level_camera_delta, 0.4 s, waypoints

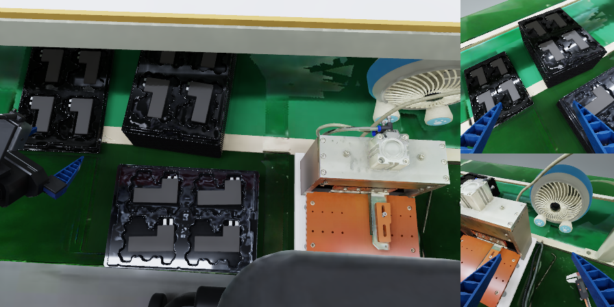R 455 617 75, -26 57 78, 95 1 31, 101. L -320 643 197, 35 66 66, 86 6 -51, 101. Camera 882, 0 96 28, 100 0 0

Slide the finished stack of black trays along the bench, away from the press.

L586523472487526520500
